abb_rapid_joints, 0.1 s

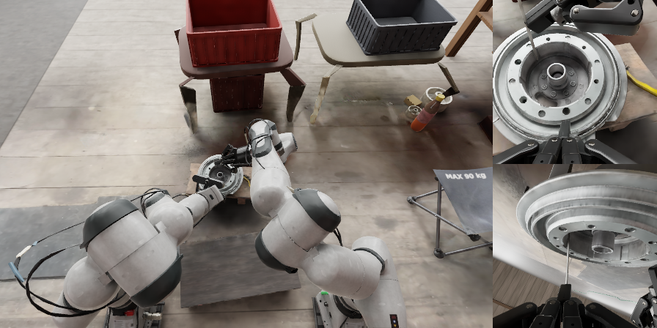R joints -91 -46 114 -118 117 102 31, 504 102 208, 2 87 -49, -92 -17 -36, 3. L joints 69 -28 -114 -165 2 213 -41, 400 105 136, 64 -21 -74, -30 -95 1, 0. Camera -137 -19 1177, 55 0 -84, 1 -100 1
T_ROB_R: MoveAbsJ [-91.2,-46.3,114.3,-117.6,117.4,102.5,31.4], vmax, fine, tool0;
T_ROB_R: g_MoveTo 2.5;
T_ROB_L: MoveAbsJ [68.7,-27.9,-113.6,-165.2,2.1,212.9,-41.2], vmax, fine, tool0;
T_ROB_L: g_MoveTo 0.0;

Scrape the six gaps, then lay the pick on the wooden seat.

T_ROB_R: MoveAbsJ [-90.0,-45.2,113.1,-117.9,116.5,103.0,32.1], vmax, fine, tool0;
T_ROB_R: g_MoveTo 0.0;
T_ROB_L: MoveAbsJ [68.9,-28.4,-114.1,-165.1,1.9,212.2,-41.5], vmax, fine, tool0;
T_ROB_L: g_MoveTo 0.3;
